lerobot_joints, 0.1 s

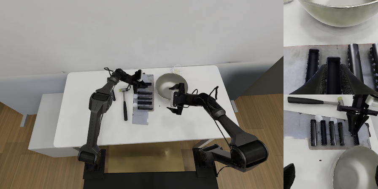R joints 17 72 -45 42 37 -99, 282 -123 220, 44 58 -69, 89 -15 44, 99. L joints -15 144 -112 -57 60 108, 474 11 55, 2 -75 -67, -99 6 -9, 20. Camera -131 38 1007, 49 -1 -87, -3 -100 -1
{"right_j1.pos": 17.1, "right_j2.pos": 72.2, "right_j3.pos": -45.4, "right_j4.pos": 42.1, "right_j5.pos": 37.0, "right_j6.pos": -99.4, "right_grip.pos": 99, "left_j1.pos": -14.7, "left_j2.pos": 144.1, "left_j3.pos": -111.9, "left_j4.pos": -56.5, "left_j5.pos": 60.4, "left_j6.pos": 107.9, "left_grip.pos": 20}

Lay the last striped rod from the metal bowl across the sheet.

{"right_j1.pos": 17.1, "right_j2.pos": 72.3, "right_j3.pos": -45.5, "right_j4.pos": 42.1, "right_j5.pos": 37.0, "right_j6.pos": -99.4, "right_grip.pos": 100, "left_j1.pos": -15.6, "left_j2.pos": 145.1, "left_j3.pos": -112.5, "left_j4.pos": -56.8, "left_j5.pos": 59.3, "left_j6.pos": 108.0, "left_grip.pos": 14}
